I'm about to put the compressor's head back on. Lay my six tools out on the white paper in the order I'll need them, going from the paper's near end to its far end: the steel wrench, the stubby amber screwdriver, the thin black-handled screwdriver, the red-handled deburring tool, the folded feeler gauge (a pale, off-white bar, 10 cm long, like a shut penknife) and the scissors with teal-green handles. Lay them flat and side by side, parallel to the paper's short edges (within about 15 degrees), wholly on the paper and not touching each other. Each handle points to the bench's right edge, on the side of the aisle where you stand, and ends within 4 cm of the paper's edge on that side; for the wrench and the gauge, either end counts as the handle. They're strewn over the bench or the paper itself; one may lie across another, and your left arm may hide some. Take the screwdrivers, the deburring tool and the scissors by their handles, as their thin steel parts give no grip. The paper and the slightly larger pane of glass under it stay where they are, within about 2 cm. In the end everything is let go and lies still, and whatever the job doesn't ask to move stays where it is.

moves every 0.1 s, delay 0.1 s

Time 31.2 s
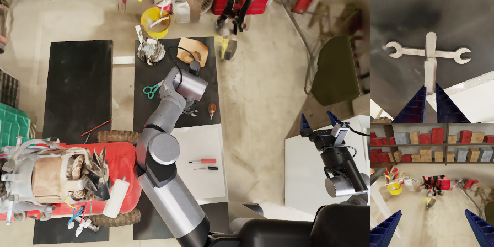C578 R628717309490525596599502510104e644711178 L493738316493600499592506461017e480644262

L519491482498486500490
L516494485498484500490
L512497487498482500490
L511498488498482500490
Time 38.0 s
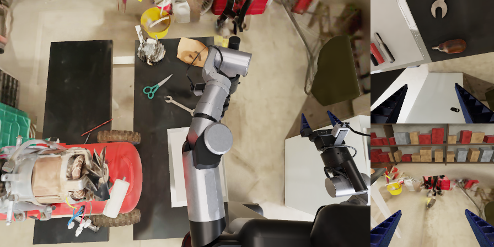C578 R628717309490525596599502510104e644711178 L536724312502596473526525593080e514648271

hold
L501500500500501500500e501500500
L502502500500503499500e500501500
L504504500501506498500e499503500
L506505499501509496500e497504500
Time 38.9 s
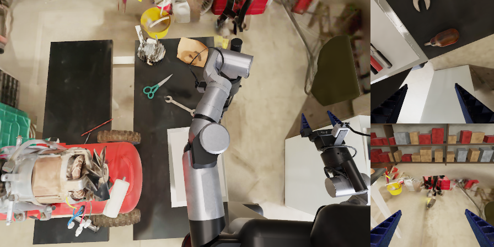C578 R628717309490525596599502510104e644711178 L540727312505597476547519586080e514651271

L515507504505519490500e497511499
L515507506506519489500e497512499
L516505508507520488500e495512499
L514504511509520489500e494512498
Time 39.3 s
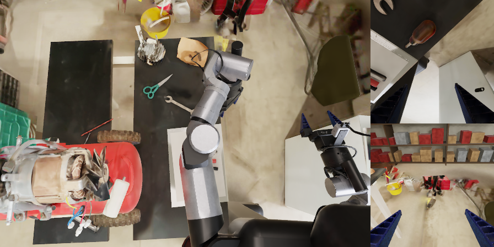C578 R628717309490525596599502510104e644711178 L545729316514597482574502567080e511656270

L513502513511520489500e492513498
L510500516512520489500e491514497
L505498521513519489500e492514497
L501497523515517490500e491515496
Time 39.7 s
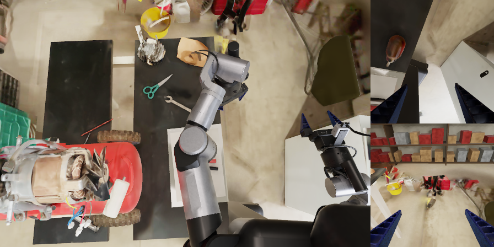C578 R628717309490525596599502510104e644711178 L548730322523597493589482543080e508660270

L496496525516515491500e488517495
L488494528517514493500e489516495
L482494529517512495500e489515494
L476495529517510496500e488516493
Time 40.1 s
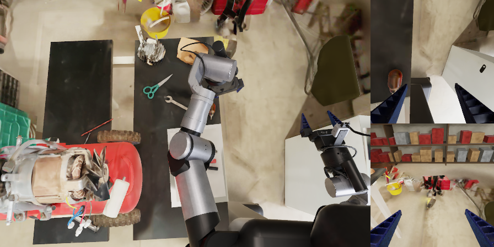C578 R628717309490525596599502510104e644711178 L543728333533594510593466515080e503667268

L467496528517508498500e488517492
L459497525517507501500e487517491
L453499522516505502500e487516490
L446501519514503504500e488515490
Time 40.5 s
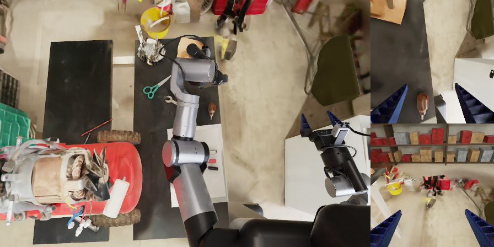C578 R628717309490525596599502510104e644711178 L527726345535589529594466493080e498673264

L441503514512501506500e489514490
L439505508511500506500e489514489
L437508503509499507500e489514489
L437510498507498508500e490512489
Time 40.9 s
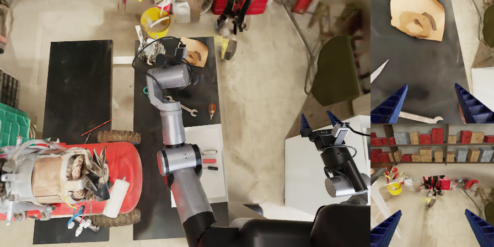C578 R628717309490525596599502510104e644711178 L498728351525586545597479485080e493680260

L440510493505498508500e491512490
L443511488503497508500e492511490
L448511486502497507500e493510491
L454511486502498506500e494508492
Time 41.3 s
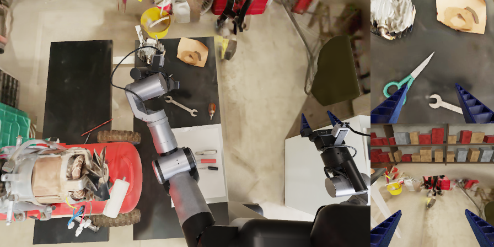C578 R628717309490525596599502510104e644711178 L476732347514586550599491487080e490683256

L462510486501498505500e495507493
L470509487500498504500e497506494
L479507490500499503500e498504496
L489504494e499503497
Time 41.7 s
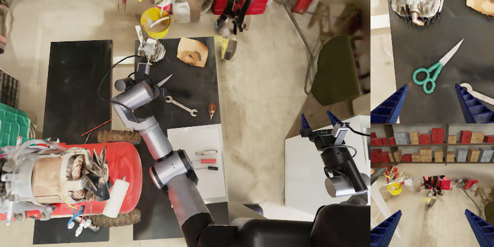C578 R628717309490525596599502510104e644711178 L460735342506586551599499490080e488686254

L496502498e500501499
hold
hold
hold
